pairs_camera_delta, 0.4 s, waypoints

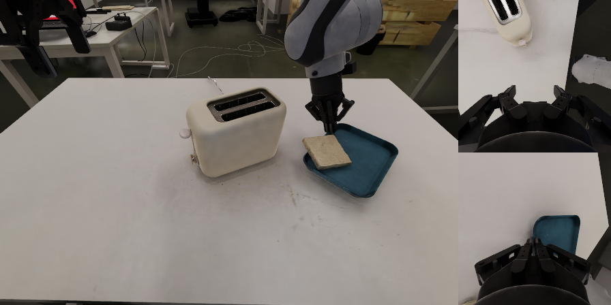R 292 -72 599, 31 85 43, 64 15 -75, 4. L -236 -136 302, -1 72 69, 0 69 -72, 85. Camera 429, -1 -70 -71

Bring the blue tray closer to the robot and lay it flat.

R: position x=+15 y=+32 z=-32 rotation rx=+0.4 ry=+10.5 rz=+10.7 grip=-4
